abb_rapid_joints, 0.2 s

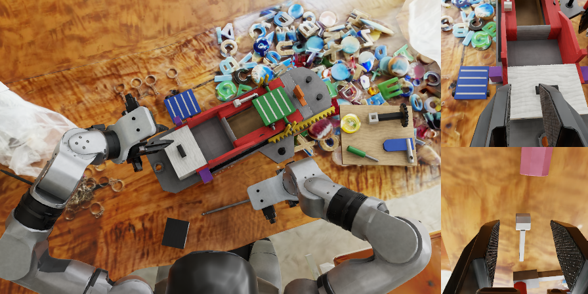R joints -133 -68 128 -32 45 30 47, 220 -137 16, 0 2 -100, 93 38 1, 42. L joints -101 89 -65 -9 -79 49 -47, 296 104 152, 33 -70 -63, -90 -43 1, 22. Camera 117 -2 846, 23 1 -97, 4 -100 0
T_ROB_R: MoveAbsJ [-133.1,-68.3,127.8,-32.1,45.5,30.3,47.4], vmax, fine, tool0;
T_ROB_R: g_MoveTo 42.1;
T_ROB_L: MoveAbsJ [-101.2,89.1,-65.4,-9.1,-78.6,49.0,-46.9], vmax, fine, tool0;
T_ROB_L: g_MoveTo 21.7;

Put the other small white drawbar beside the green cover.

T_ROB_R: MoveAbsJ [-132.9,-68.4,127.9,-32.3,45.2,30.1,47.3], vmax, fine, tool0;
T_ROB_R: g_MoveTo 37.1;
T_ROB_L: g_MoveTo 21.9;
